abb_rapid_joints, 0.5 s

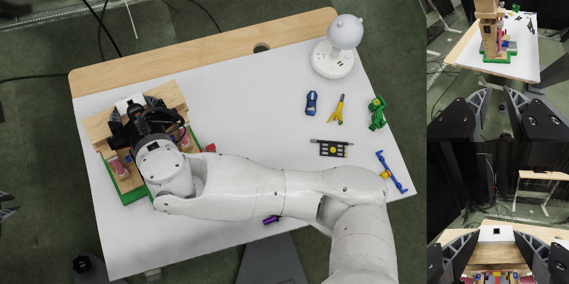R joints -48 -64 19 -105 72 20 -65, 504 23 299, 85 17 -50, 20 -98 0, 60. L joints 61 -19 -44 -78 -26 -1 -65, 389 327 222, 15 -61 -78, -97 -24 0, 21. Camera 83 -37 1230, 31 -8 -95, -26 -96 0
T_ROB_R: MoveAbsJ [-48.4,-64.2,18.9,-104.9,72.5,19.6,-64.9], vmax, fine, tool0;
T_ROB_R: g_MoveTo 60.0;
T_ROB_L: MoveAbsJ [60.9,-19.1,-44.1,-77.6,-26.5,-0.8,-65.1], vmax, fine, tool0;
T_ROB_L: g_MoveTo 21.4;

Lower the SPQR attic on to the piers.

T_ROB_R: MoveAbsJ [-48.8,-64.4,18.2,-103.8,71.9,18.7,-64.2], vmax, fine, tool0;
T_ROB_R: g_MoveTo 19.2;
T_ROB_L: g_MoveTo 22.0;
